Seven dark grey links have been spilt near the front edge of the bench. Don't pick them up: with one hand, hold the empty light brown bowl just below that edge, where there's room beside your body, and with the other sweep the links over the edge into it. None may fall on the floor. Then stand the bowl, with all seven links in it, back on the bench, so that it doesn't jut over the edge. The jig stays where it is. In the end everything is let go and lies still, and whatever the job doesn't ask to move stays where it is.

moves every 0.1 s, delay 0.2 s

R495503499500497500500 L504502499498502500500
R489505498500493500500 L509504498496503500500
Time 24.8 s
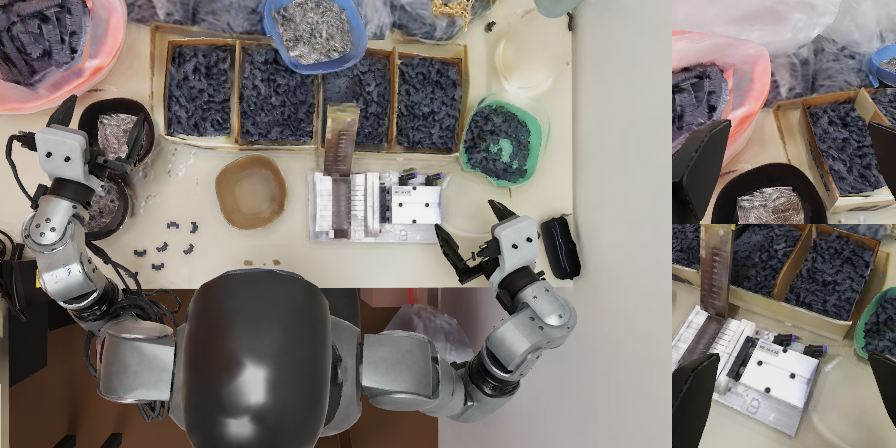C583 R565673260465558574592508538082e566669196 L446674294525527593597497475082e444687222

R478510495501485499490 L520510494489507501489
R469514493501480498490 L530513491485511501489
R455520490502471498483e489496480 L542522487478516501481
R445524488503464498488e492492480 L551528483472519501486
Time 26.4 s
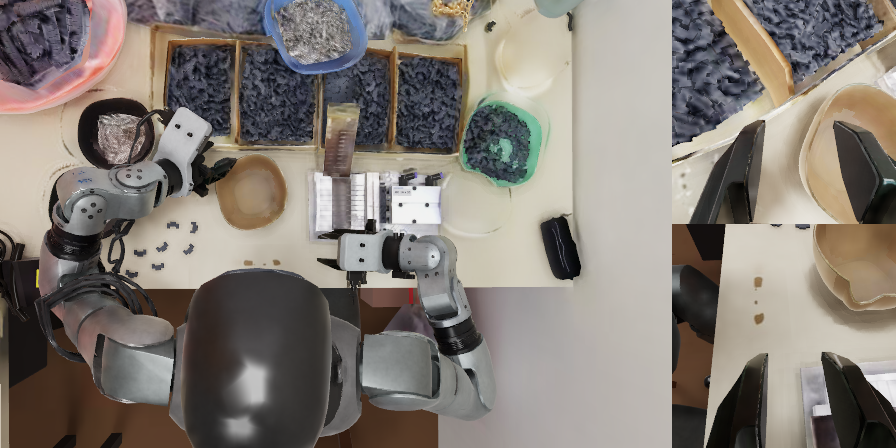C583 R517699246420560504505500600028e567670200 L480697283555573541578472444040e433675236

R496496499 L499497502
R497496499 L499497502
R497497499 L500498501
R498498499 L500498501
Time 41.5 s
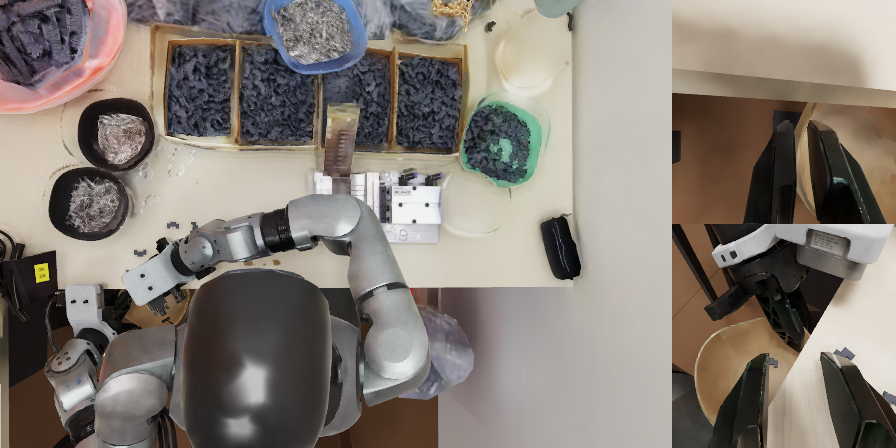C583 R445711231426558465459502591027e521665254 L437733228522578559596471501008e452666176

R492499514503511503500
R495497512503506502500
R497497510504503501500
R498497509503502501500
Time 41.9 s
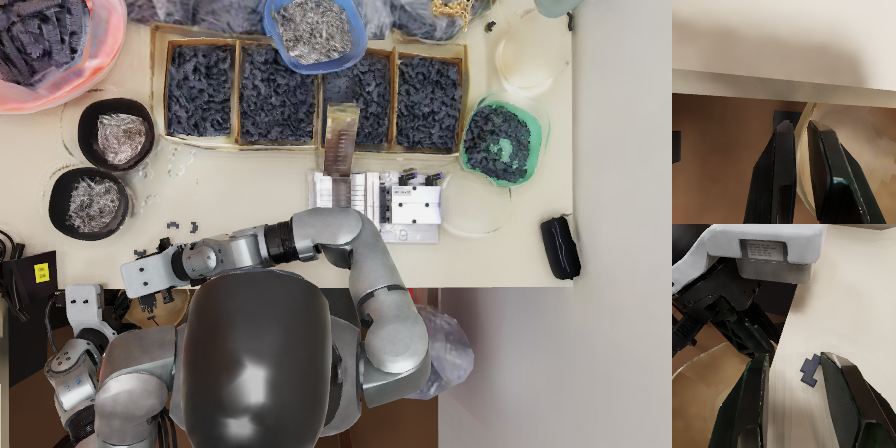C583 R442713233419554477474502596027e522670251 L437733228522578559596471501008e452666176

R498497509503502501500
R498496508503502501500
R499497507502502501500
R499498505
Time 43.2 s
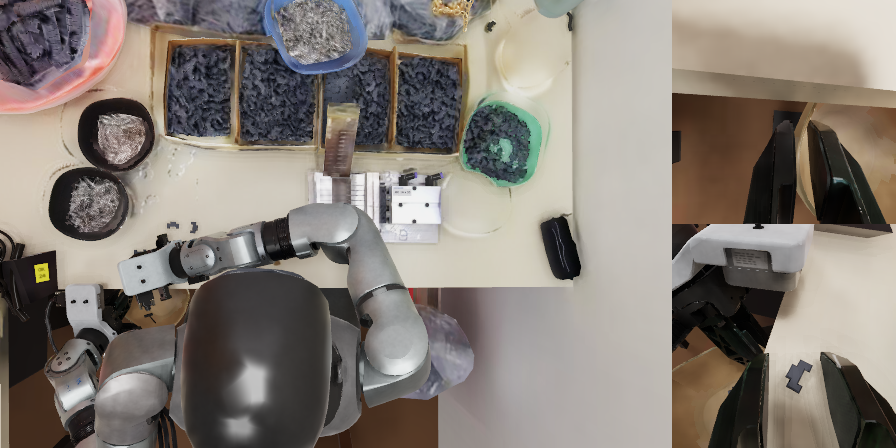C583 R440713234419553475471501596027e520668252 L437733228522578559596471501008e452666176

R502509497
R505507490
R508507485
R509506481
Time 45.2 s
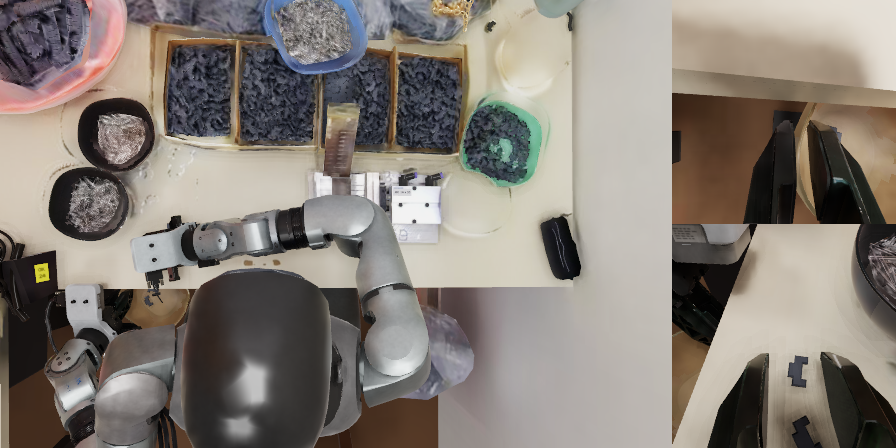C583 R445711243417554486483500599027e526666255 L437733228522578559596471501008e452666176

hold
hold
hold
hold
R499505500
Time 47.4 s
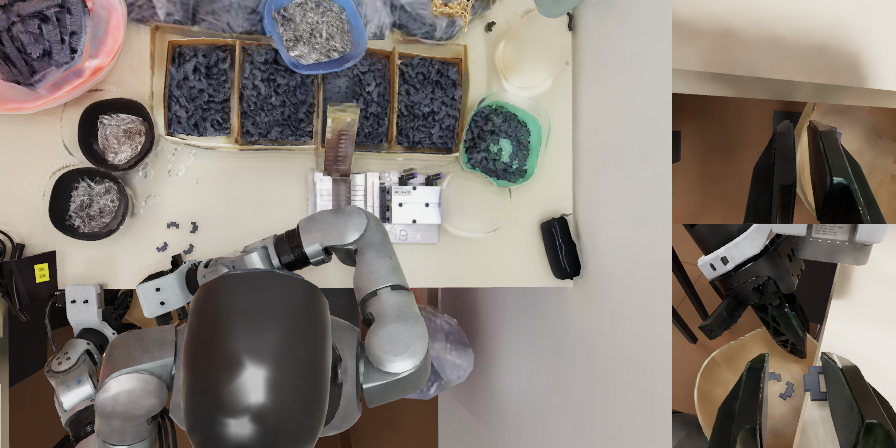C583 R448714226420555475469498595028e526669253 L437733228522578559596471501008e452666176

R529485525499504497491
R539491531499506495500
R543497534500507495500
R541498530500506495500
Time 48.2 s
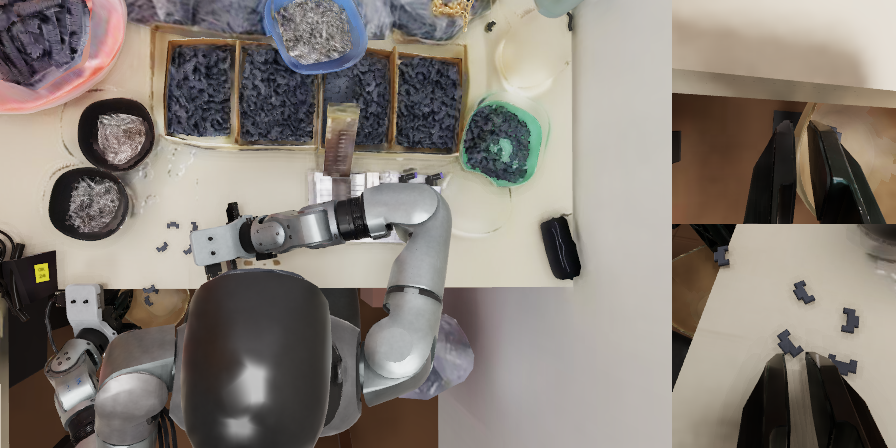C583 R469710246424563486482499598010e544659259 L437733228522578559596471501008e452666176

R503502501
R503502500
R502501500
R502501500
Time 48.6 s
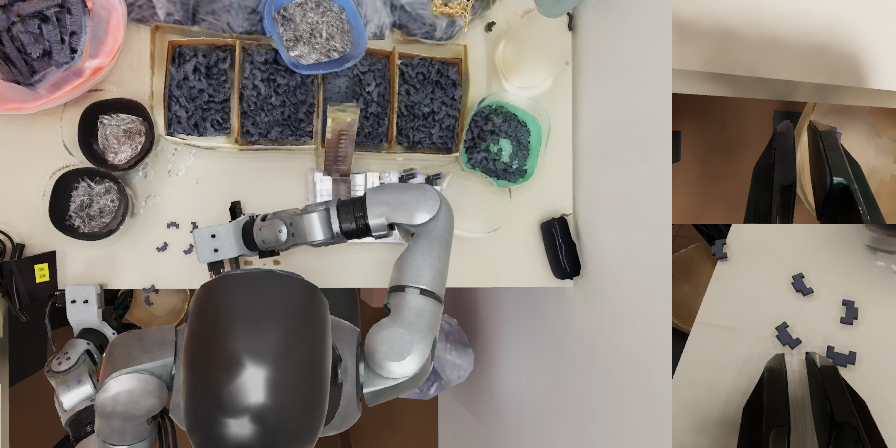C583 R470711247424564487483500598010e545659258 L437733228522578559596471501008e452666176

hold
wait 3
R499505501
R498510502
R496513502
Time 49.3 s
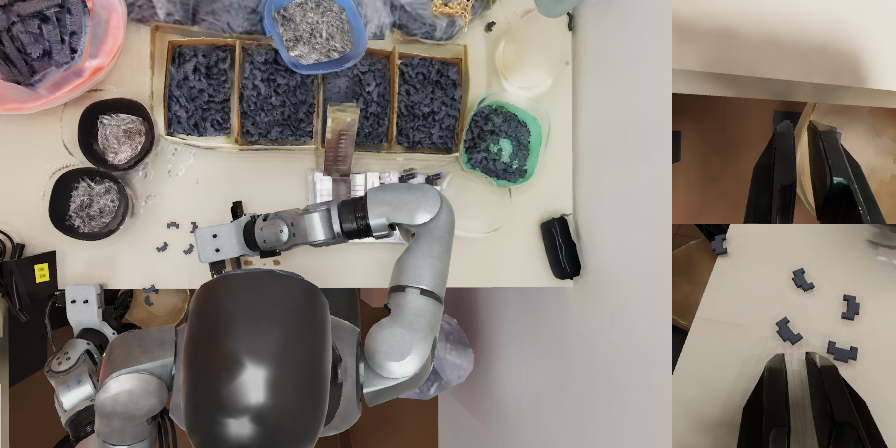C583 R470712247424564487483500598010e545659258 L437733228522578559596471501008e452666176

R496512501
R494508499
R494507496501499498500
R492507494501497497500
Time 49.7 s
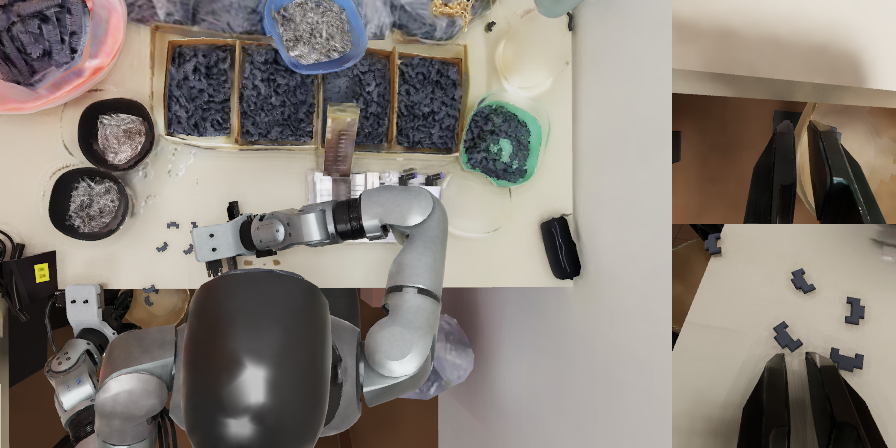C583 R467714247423562486483500598010e543661258 L437733228522578559596471501008e452666176

R491507493501495497500
R488507492500493497500
R486507491501492497500
R484507490501491497500
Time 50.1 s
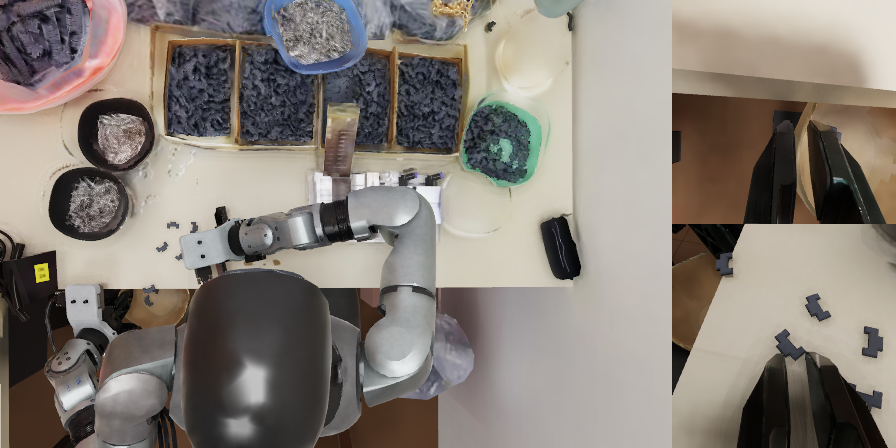C583 R462714243423561482477500597010e538662258 L437733228522578559596471501008e452666176

R484507489501491496500
R486507486501491496500
R488507484502491497500
R489507483502491497500
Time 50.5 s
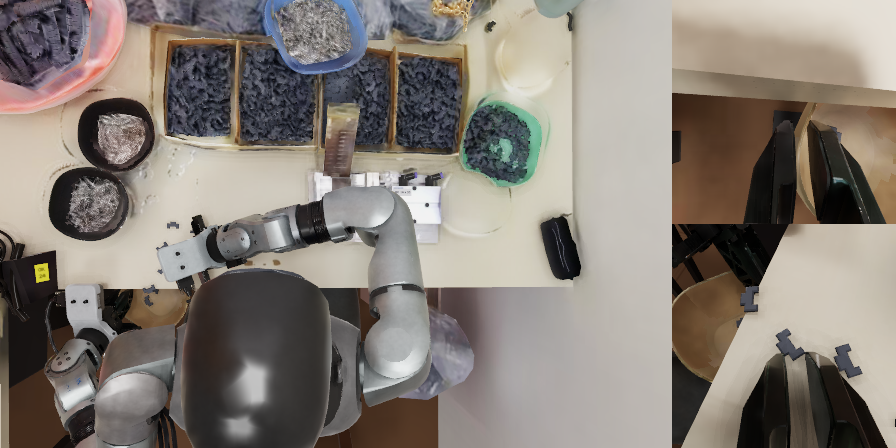C583 R455714238426561472465500594010e530663257 L437733228522578559596471501008e452666176

R489507482502490497500
R489507481501491497500
R489507481501493497500
R495499491502497497500
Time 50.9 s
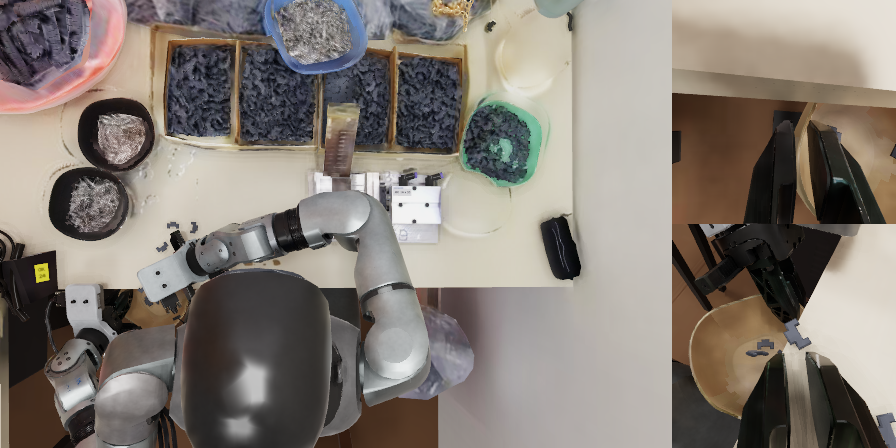C583 R450714230430561464454500589010e523663256 L437733228522578559596471501008e452666176

R500491501502500497500
R505484513500511500517
R504479519498520503517
R508484525498531506509
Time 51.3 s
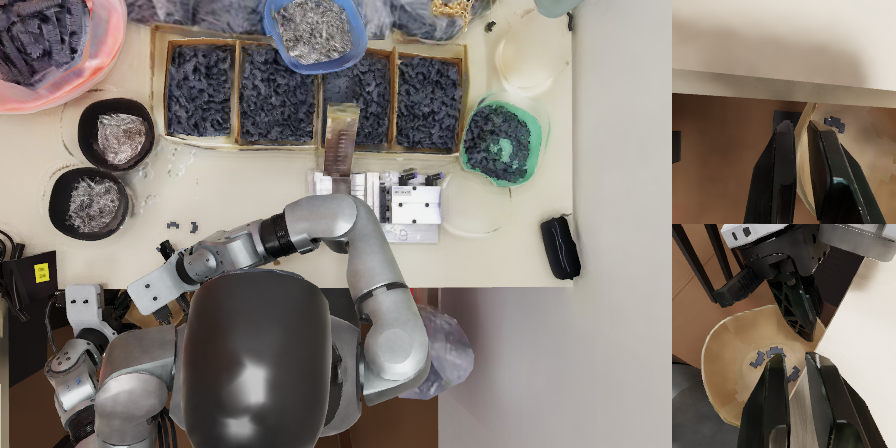C583 R449712229431564466454498589018e523664256 L437733228522578559596471501008e452666176

R509490530498538507500
R510498532498540507500
R509501530499539507500
R506503522500529506500
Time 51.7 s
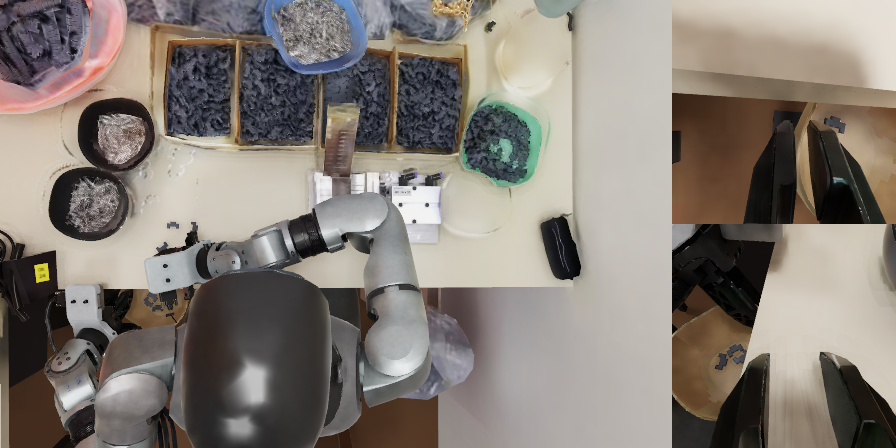C583 R453710240419559498496498600026e531667254 L437733228522578559596471501008e452666176

R502502514501520505500
R499500508502509503500
R499500503501504501500
hold
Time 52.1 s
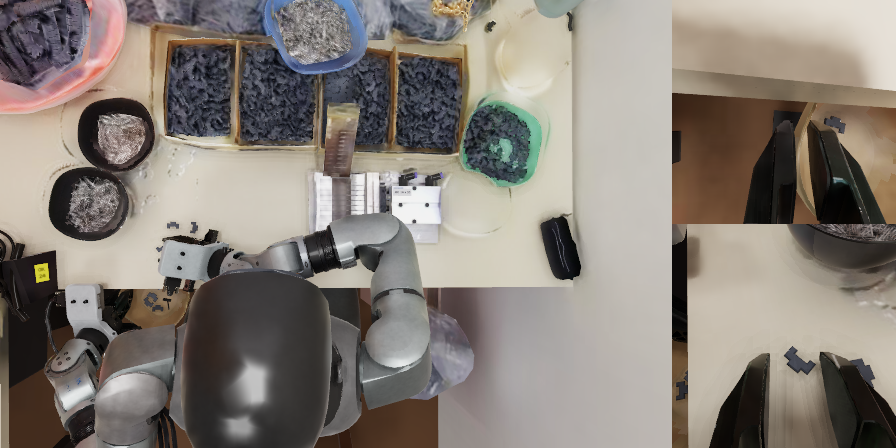C583 R455712246419555521525500597026e535673250 L437733228522578559596471501008e452666176

hold
R499500498
R499500498
R499500498
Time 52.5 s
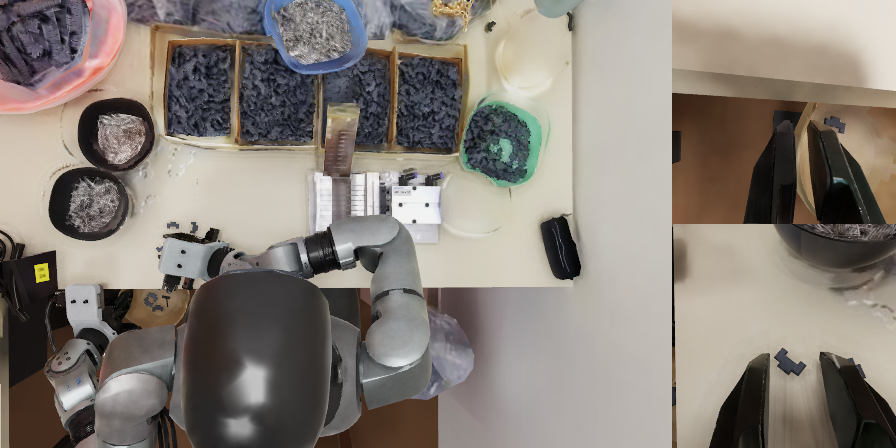C583 R455712247419555522526499597026e535674249 L437733228522578559596471501008e452666176

hold
hold
hold
R498505500
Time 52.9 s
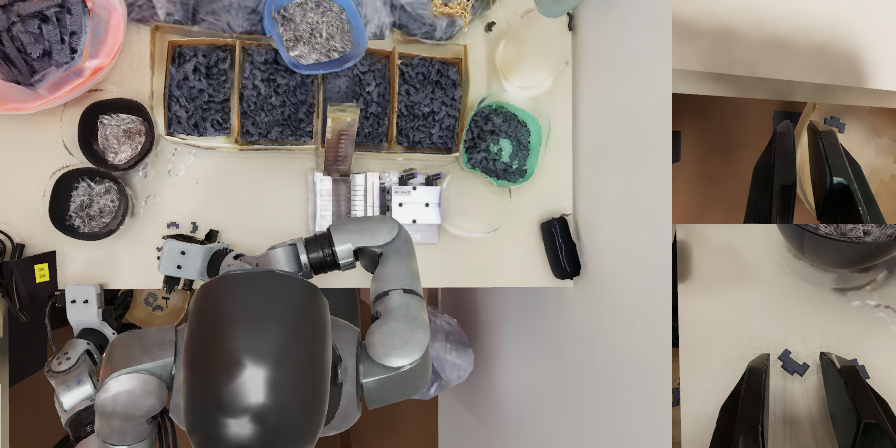C583 R455712247419554522526499597026e535674249 L437733228522578559596471501008e452666176

R496510500
R497512501
R499511501
R500507496501499500500
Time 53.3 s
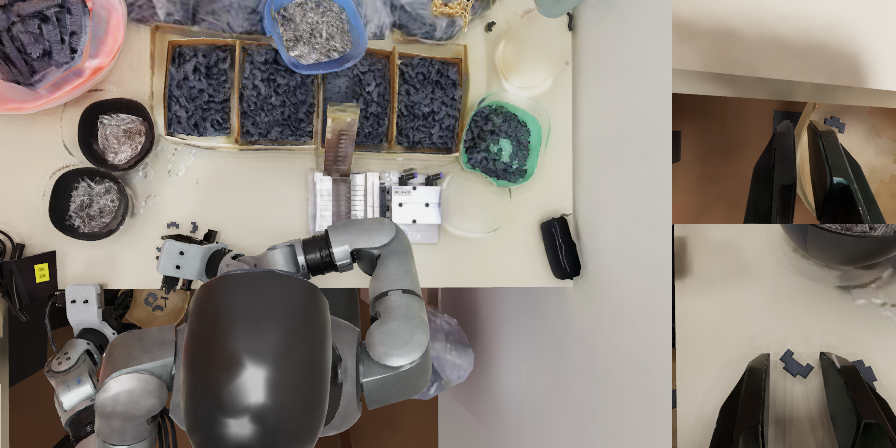C583 R454714247419554522526500597026e534675248 L437733228522578559596471501008e452666176

R500507490
R501507484500493497500
R502507481499488497500
R503507477499483497500
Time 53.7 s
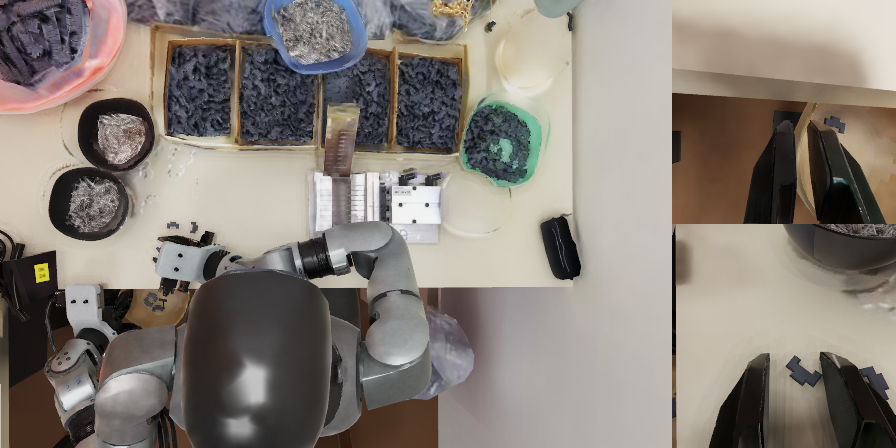C583 R452714245417551522525499597027e534675248 L437733228522578559596471501008e452666176

R504507474500481497500
R506507472500479497500
R508507470500478497500
R510507470500477497500
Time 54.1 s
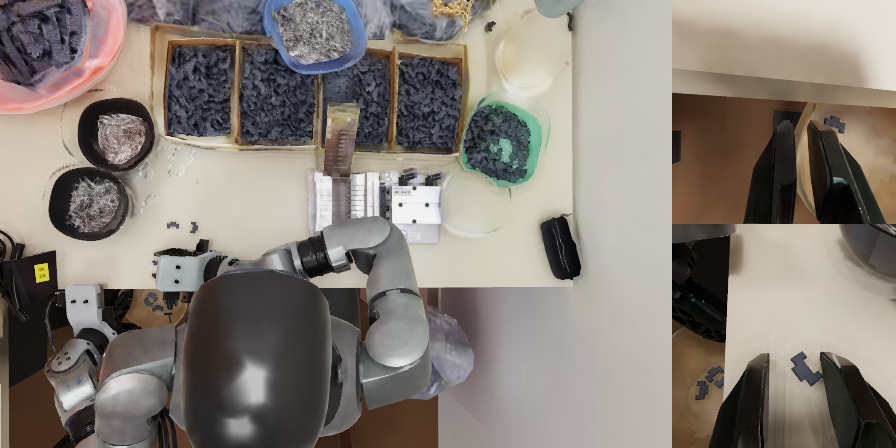C583 R452714237414551505505499600027e533674249 L437733228522578559596471501008e452666176

R511507470500477496500
R513506472500478496500
R515507472500478497500
R513497483500485497500
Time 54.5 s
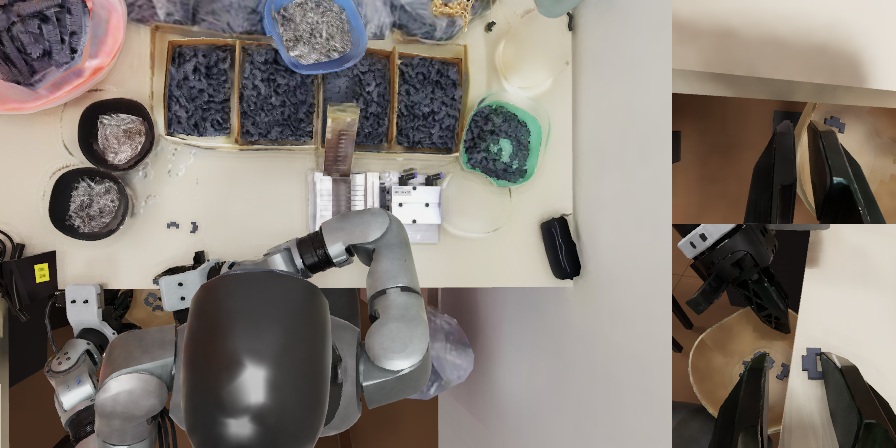C583 R454714228416552482478499598027e533671252 L437733228522578559596471501008e452666176

R509488496500493497500
R509482515500495497483
R510480527499494498483
R518487548501489496491
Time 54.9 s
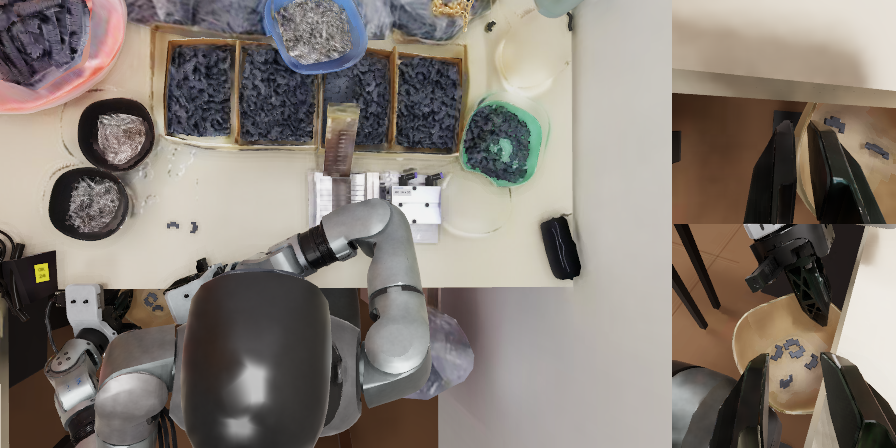C583 R458712225422555470463498593019e534666256 L437733228522578559596471501008e452666176

R521490560501486496500
R523496569502484496500
R523500569503484496500
R518504556503487497500
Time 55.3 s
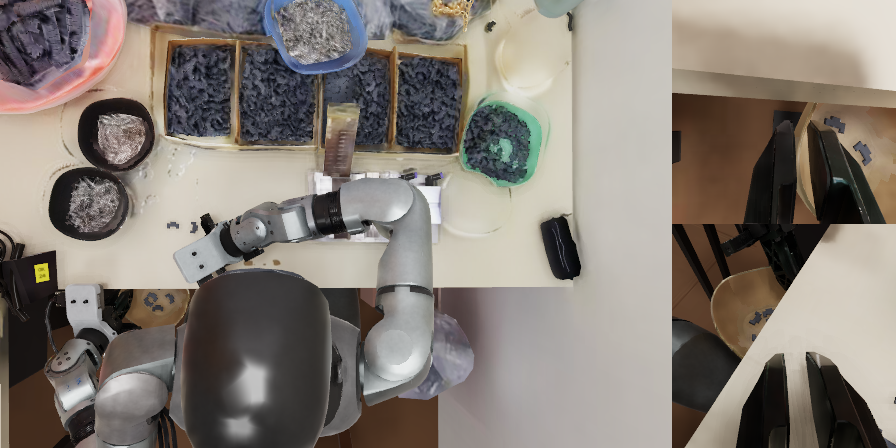C583 R465709243432560458448501586011e536658260 L437733228522578559596471501008e452666176

R512505542504491498500
R506502526503497499500
R504500516
R501498509
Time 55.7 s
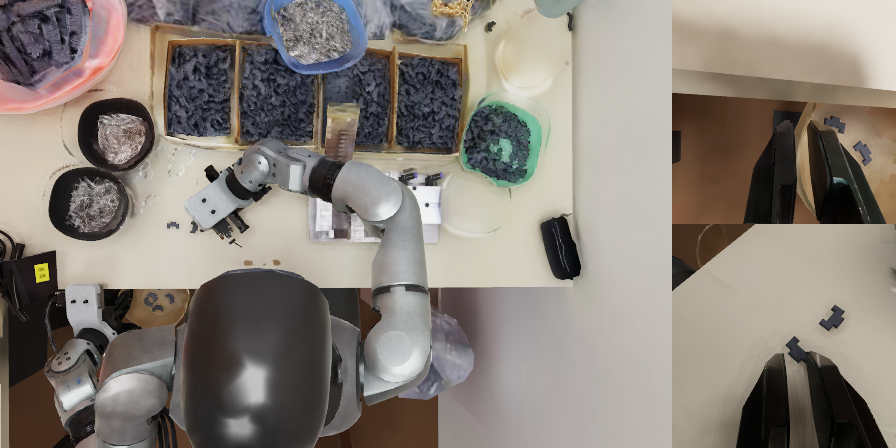C583 R470712256441563450436501577011e533658260 L437733228522578559596471501008e452666176

R500497507
R500497507
R500497506
R499497505
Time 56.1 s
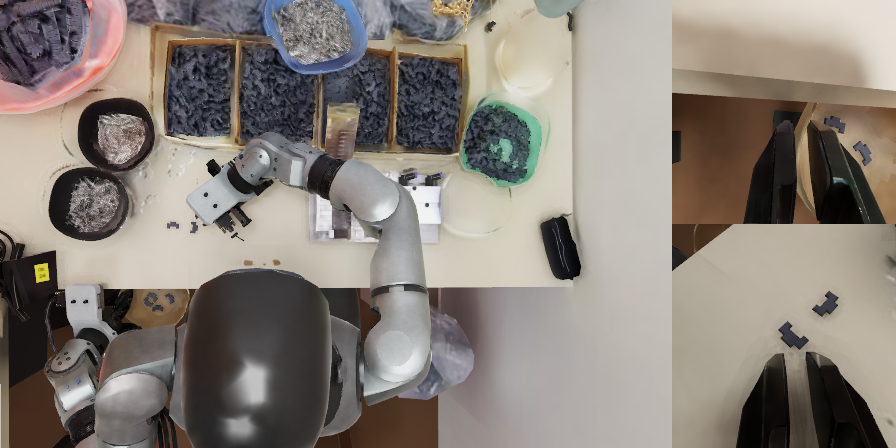C583 R470712257441563451437501577011e532658260 L437733228522578559596471501008e452666176

R499498504
R500498504
R500499502
hold
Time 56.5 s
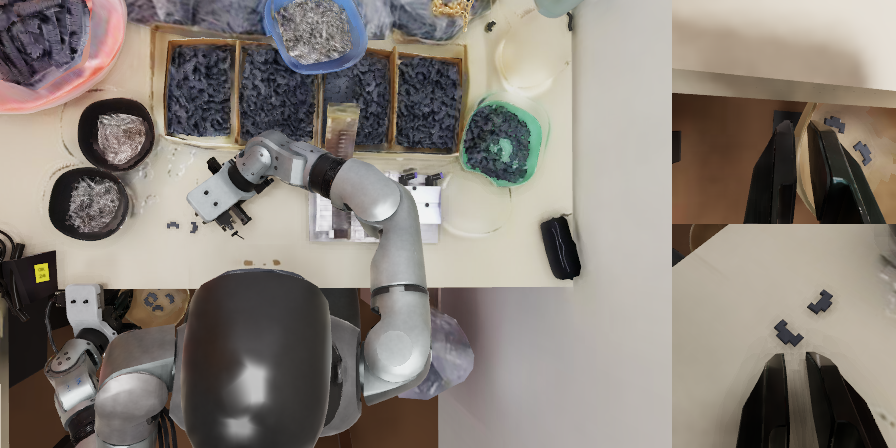C583 R470712258440564451437500578011e532658260 L437733228522578559596471501008e452666176

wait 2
R499504500
R498510499
R497513497
R499514496
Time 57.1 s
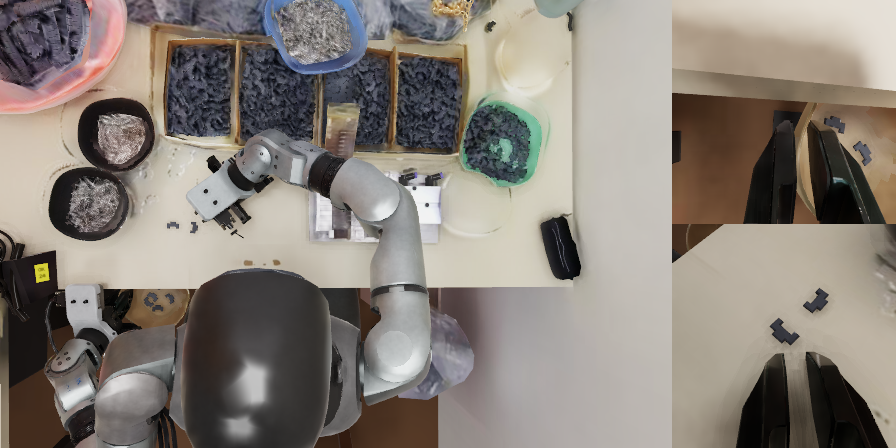C583 R469712258439563452438500578011e532659260 L437733228522578559596471501008e452666176

R499510493
R497507489
R496507484
R494507481
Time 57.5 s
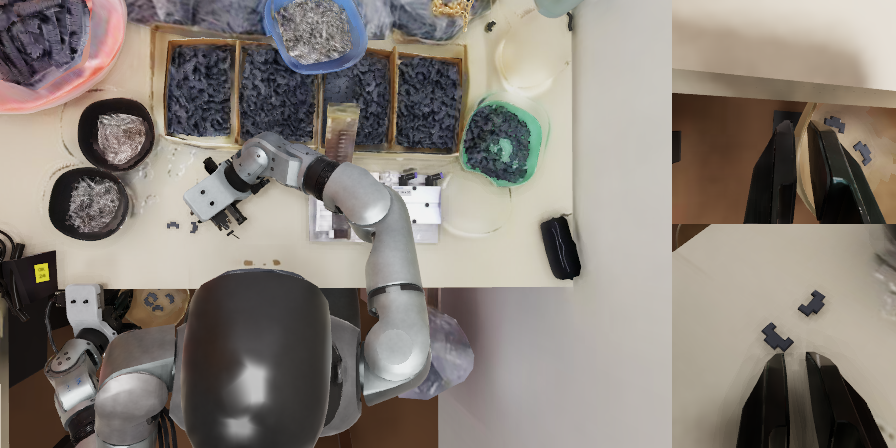C583 R467714258438562452438499579011e530660259 L437733228522578559596471501008e452666176

R492507477500498497500
R491507476500498497500
R490507473500498497500
R489507472
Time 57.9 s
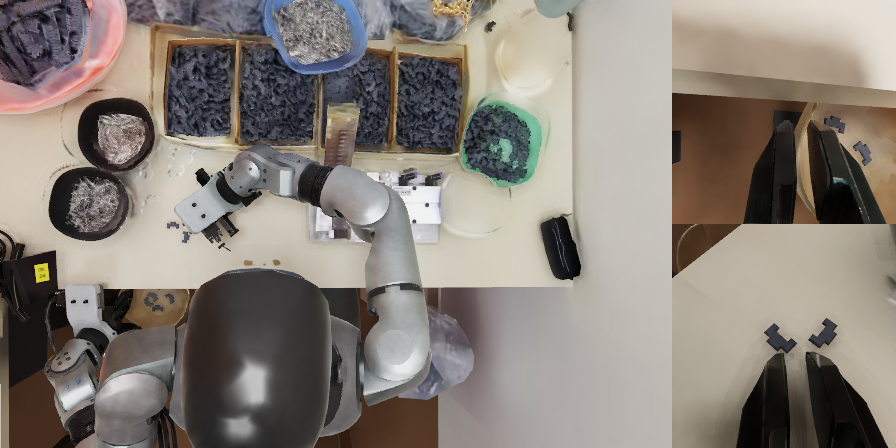C583 R463714252438562452438499579011e529660259 L437733228522578559596471501008e452666176

R489507471
R489507471
R489507472
R489507472
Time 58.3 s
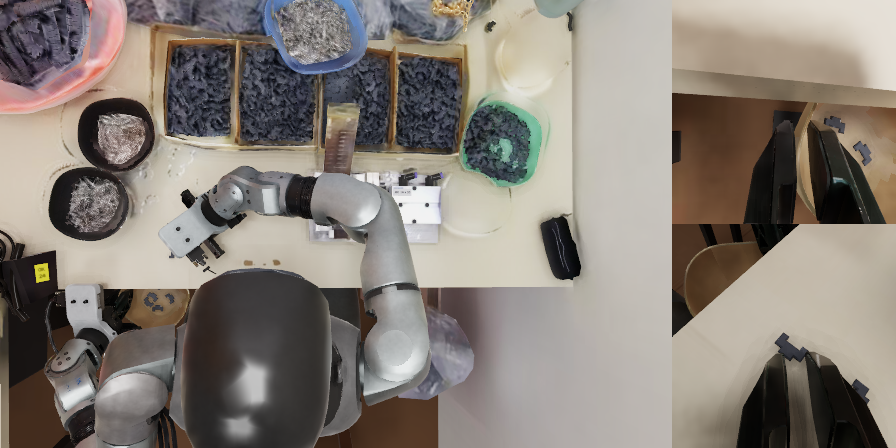C583 R458714243438562452438498578011e526660259 L437733228522578559596471501008e452666176

R490507473
R490507473
R490507472
R490507472
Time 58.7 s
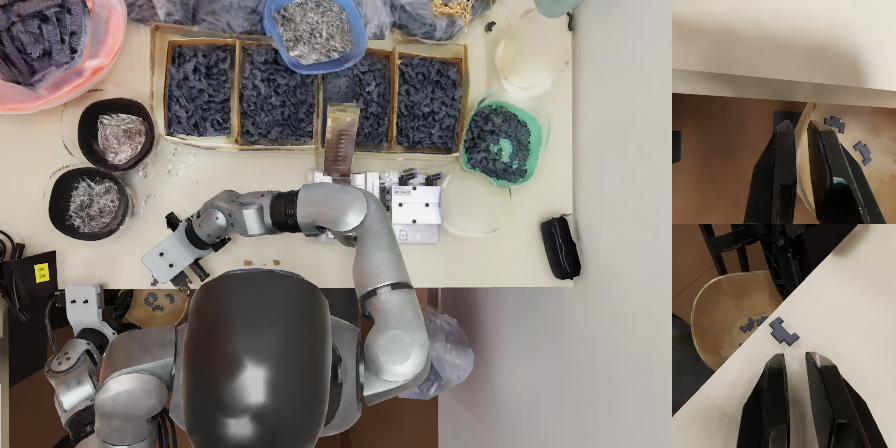C583 R453714235438562452437498578010e522661257 L437733228522578559596471501008e452666176

R495499482
R501491492
R507484506499501499500
R508480516498502501500
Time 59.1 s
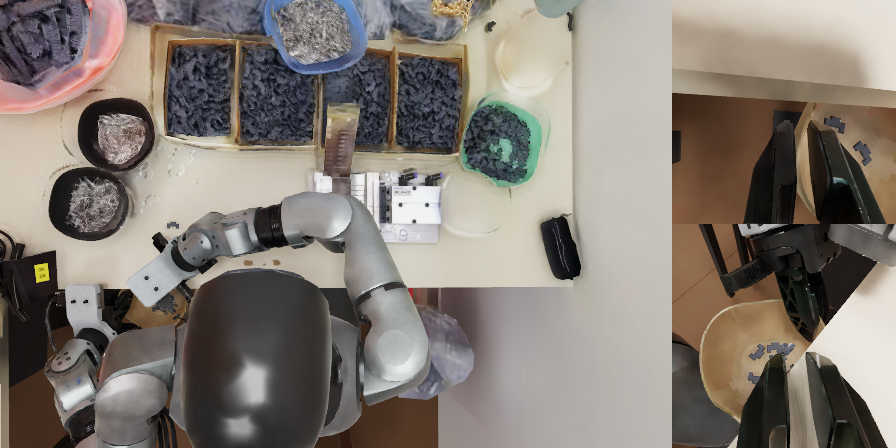C583 R451714229441565453437499578010e520661257 L437733228522578559596471501008e452666176

R515485533498503501500
R521491545498503501500
R522497552499504502500
R522501553500504502500
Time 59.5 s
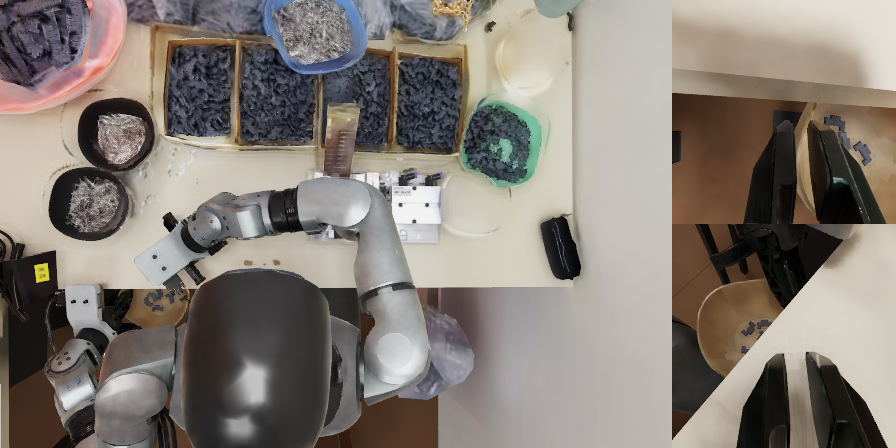C583 R456709242439565455441501581010e525657260 L437733228522578559596471501008e452666176

R516506539500503502500
R512510527500503501500
R506508513
R502504504
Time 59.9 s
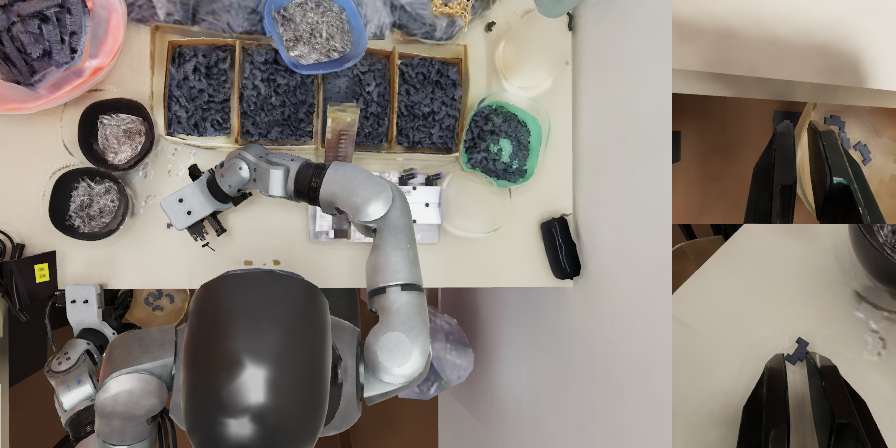C583 R462710257435563458446501584010e529657261 L437733228522578559596471501008e452666176

R501502499
R500502497
R500502497
R500501498
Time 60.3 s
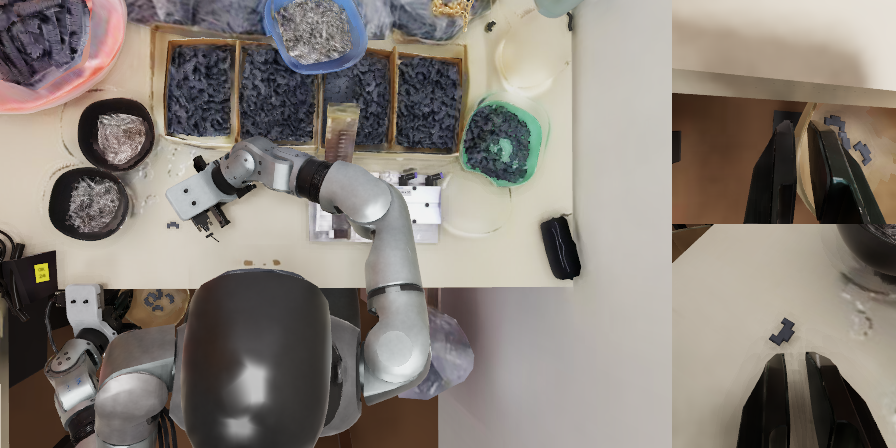C583 R462711259435563459447500585010e529658260 L437733228522578559596471501008e452666176

hold
hold
R499505499
R499510500
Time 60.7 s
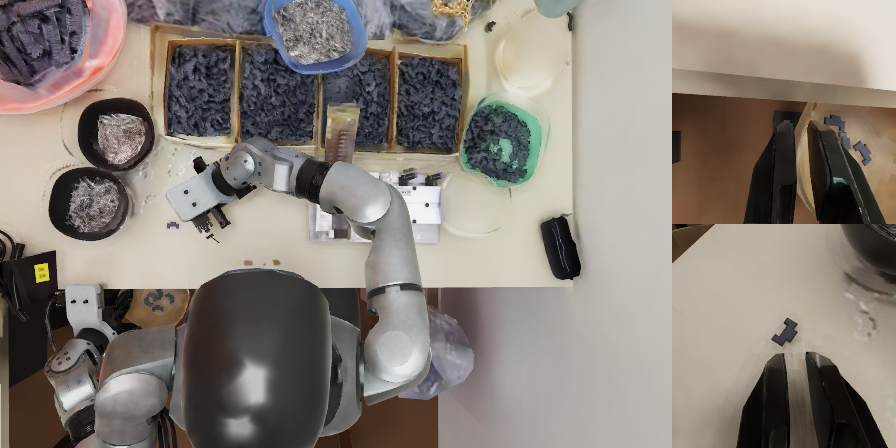C583 R462711259435564459447500585010e529659260 L437733228522578559596471501008e452666176

R499513500
R499512500
R499509496
R499507493
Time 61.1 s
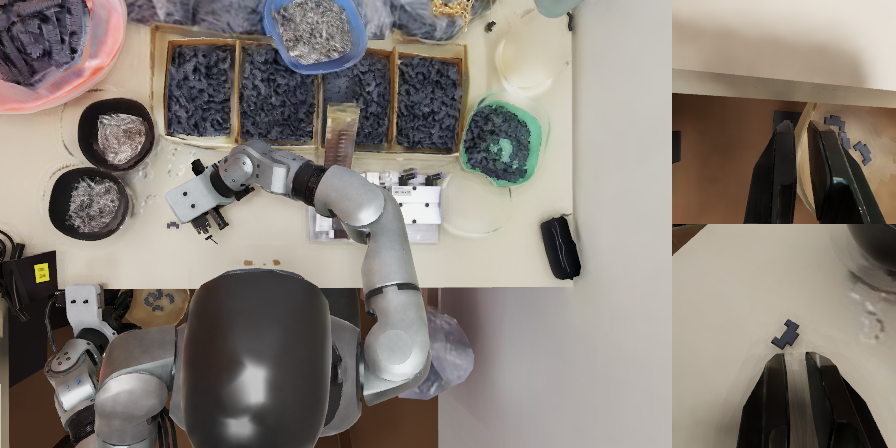C583 R461714258434562458446500584010e528661259 L437733228522578559596471501008e452666176

R499507487
R498507482500499497500
R497507478500499497500
R496507476500500497500
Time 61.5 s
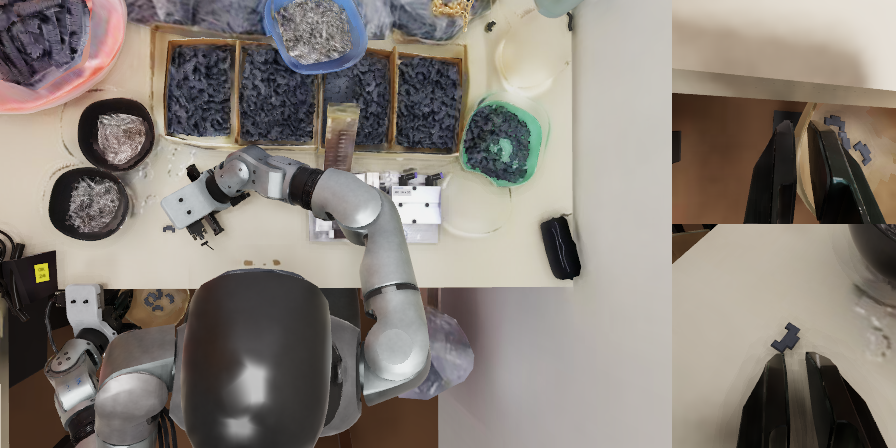C583 R459714255433561458446498584010e527661258 L437733228522578559596471501008e452666176

R496507473500500496500
R495507472500500496500
R494507472499500496500
R494507472499499496500
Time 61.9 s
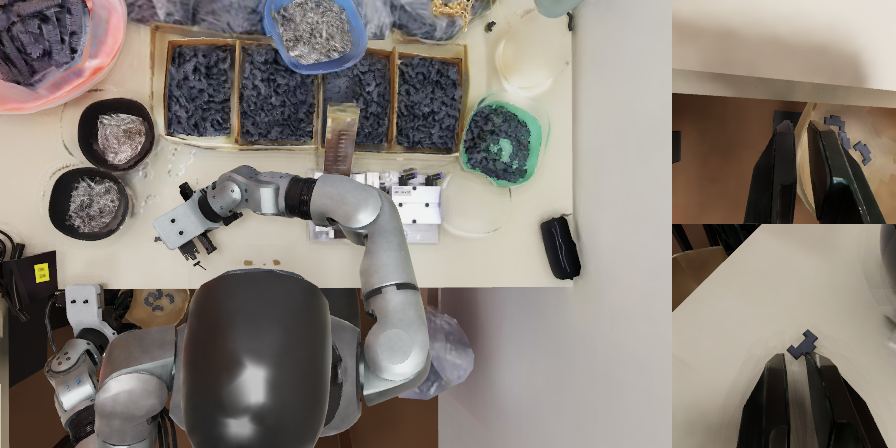C583 R456714247432562459447497585010e526661258 L437733228522578559596471501008e452666176

R493507473499500496500
R492507472499500496500
R492507473499501497500
R493507473499501497500
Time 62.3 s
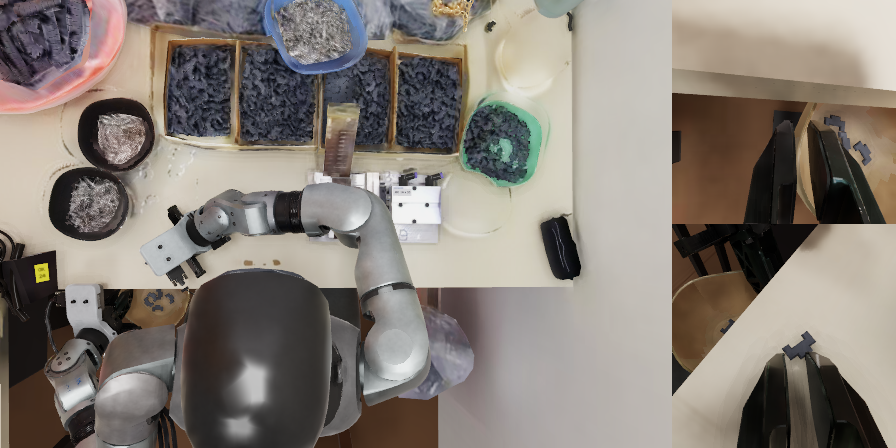C583 R451714238433562459446498584010e523662257 L437733228522578559596471501008e452666176

R493507474500500497500
R492507473500500496500
R497500485500500496500
R502493497499501496500
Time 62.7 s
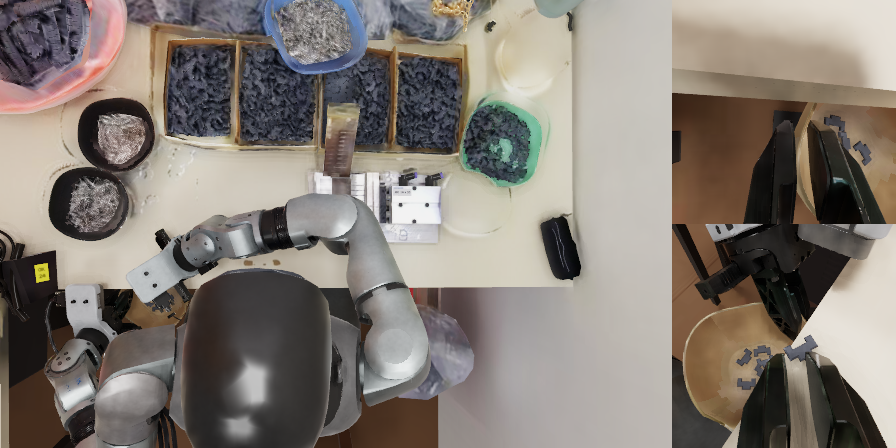C583 R447714229433562459446497584010e520663255 L437733228522578559596471501008e452666176

R509481509499503498500
R511470515498505501500
R524470518497512504500
R535474520496517506500
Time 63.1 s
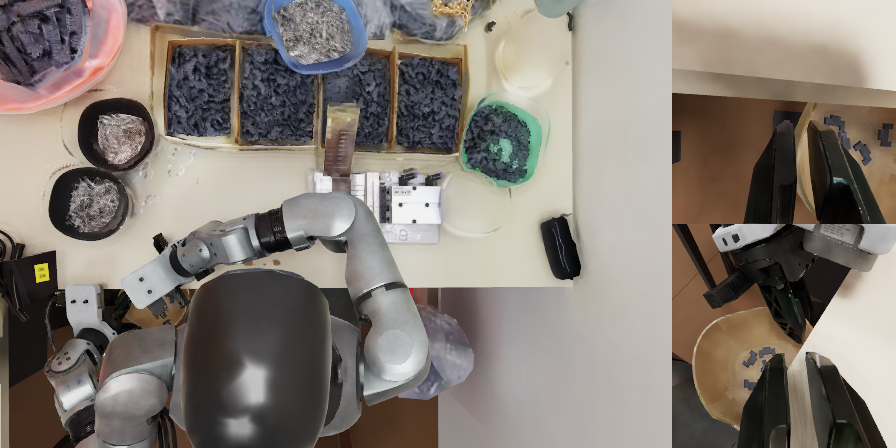C583 R449710232434565462449498586010e524661257 L437733228522578559596471501008e452666176

R542478519496520507500
R540479515496519507500
R528482509497513506500
R517485503497508506500
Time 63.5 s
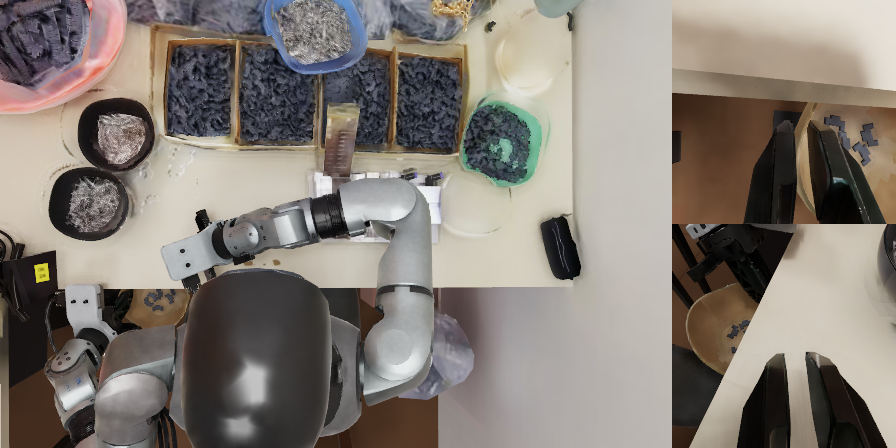C583 R464703243423560479472499596010e540658260 L437733228522578559596471501008e452666176

R506491498498503504500
R502495498
R499497497
R499498497
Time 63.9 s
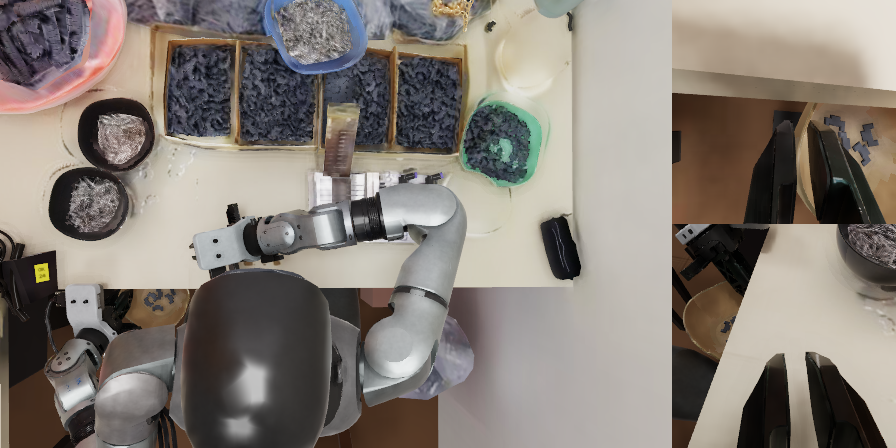C583 R468700245419556484480499598010e549657258 L437733228522578559596471501008e452666176

R500498497
R500498497
R500499498
hold
hold
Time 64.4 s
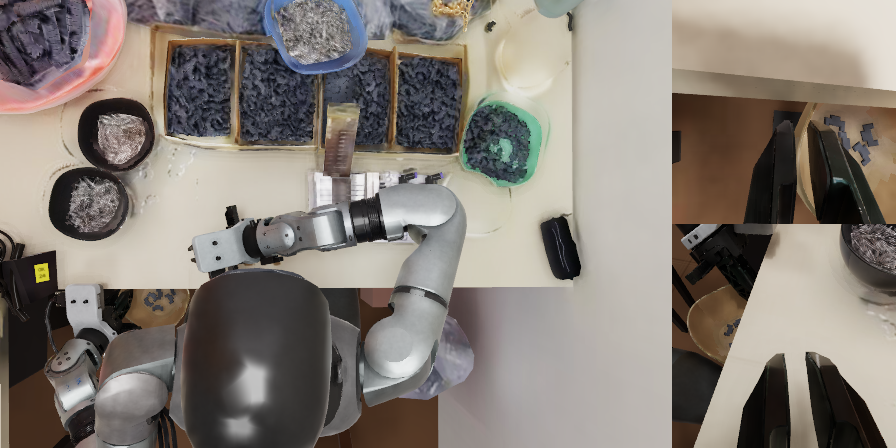C583 R468700244419555483479499598010e549657258 L437733228522578559596471501008e452666176

R507499500500501500500 L498500493500501500492
R514498499500502500500 L495501487500502500492
R531496498500504499507 L489501473500504500492
R544495496500505499507 L484502463499505500492
R554493494500505499511 L485495465500506500492
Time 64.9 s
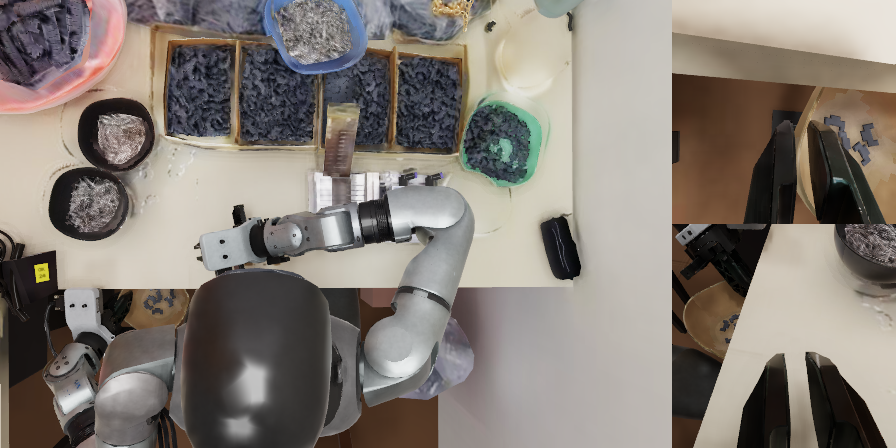C583 R473699245418556486483500599013e555654255 L436733225524577559595470499008e452665175

R555491491500504500508 L488488472501506500492
R556491489500503500511 L494469484502508500492
R556491489500503500508 L497454492504508500492
R553492489500502501510 L501440500506510500492
